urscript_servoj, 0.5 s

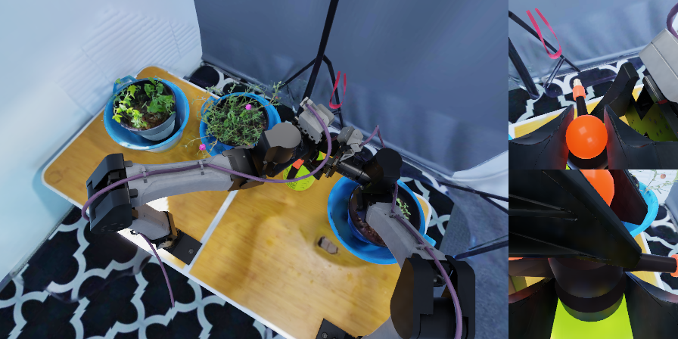R joints 26 114 71 42 -61 0, 387 45 188, 6 100 -1, 100 -6 -3, 59. L joints -40 88 65 14 -19 -3, 406 35 260, 92 -35 -16, -36 -93 0, 30. Camera 31 16 806, 35 20 -92, 49 -87 0
servoj([0.4555, 1.9963, 1.2306, 0.7375, -1.0577, 0.0018]) # right
rq_move(81) # right
servoj([-0.7038, 1.5415, 1.1347, 0.2365, -0.3344, -0.0519]) # left
rq_move(167) # left

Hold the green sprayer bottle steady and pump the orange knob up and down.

servoj([0.4589, 1.9964, 1.2088, 0.7640, -1.0422, -0.0032]) # right
rq_move(200) # right
servoj([-0.7021, 1.5325, 1.3925, -0.0286, -0.3267, -0.0443]) # left
rq_move(255) # left
